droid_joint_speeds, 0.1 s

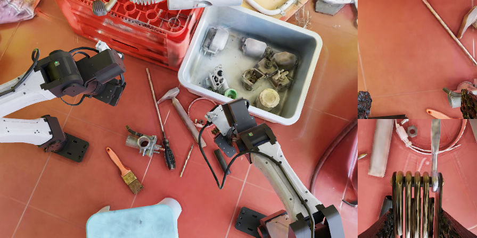R joints 45 84 55 -46 -5 -20, 199 -128 90, 12 23 -97, 91 -41 2, 40. L joints -43 68 69 -78 -9 -38, 181 222 205, 28 -3 -96, -6 -100 2, 81. Camera -32 -74 1146, 21 9 -97, 38 -93 0

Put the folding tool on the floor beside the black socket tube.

[-0.35, -0.17, -0.11, -0.12, -0.12, -0.42, 1.00, -0.18, 0.16, 0.03, -0.02, 0.05, -0.19, 0.16]
